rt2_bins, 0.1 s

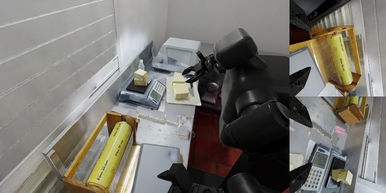R 269 -438 275, 75 32 -58, 40 -92 1, 95. L 269 343 259, 79 -19 -59, -25 -97 -2, 95. Camera 199 601 888, 26 -75 -61, -94 -33 1

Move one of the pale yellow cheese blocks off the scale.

0 132 127 128 128 128 124 0 128 128 128 128 128 128 0
